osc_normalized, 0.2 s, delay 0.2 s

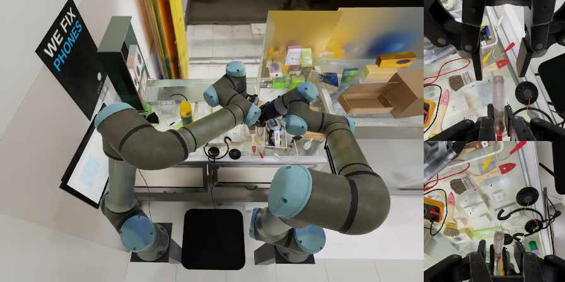R 510 -155 218, 20 50 -84, -93 37 0, 40. L 533 -98 185, -7 -16 -98, -93 38 0, 16. Camera -140 28 1090, 52 2 -85, 1 -100 -1

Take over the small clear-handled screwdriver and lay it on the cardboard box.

[0.023, 0.051, -0.091, 0.000, 0.000, 0.000, 0.08, 0.000, 0.000, 0.000, 0.000, 0.000, 0.000, 1.00]
